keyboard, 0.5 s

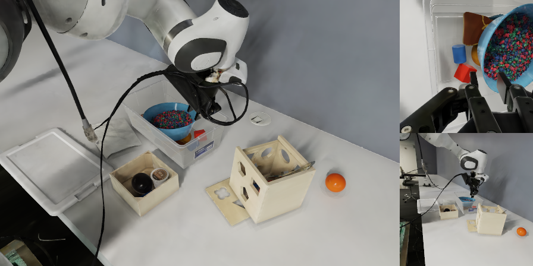R -16 508 695, -23 93 27, -62 -36 70, 29. Camera 661, 0 64 76, 100 1 0

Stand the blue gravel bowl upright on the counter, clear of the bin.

> a12 f35 w9
